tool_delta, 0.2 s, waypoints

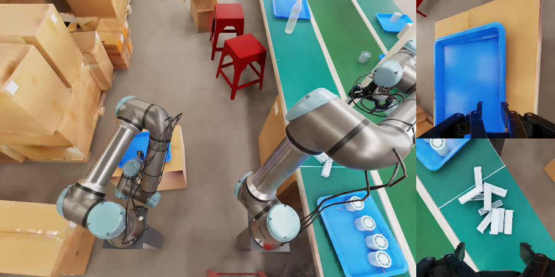R 683 746 600, 0 100 0, -84 0 55, 88. L -378 1233 557, -8 85 52, 13 52 -84, 33. Camera 1015, 2 86 50, 100 -2 0

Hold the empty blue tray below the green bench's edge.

L499521522508500500499
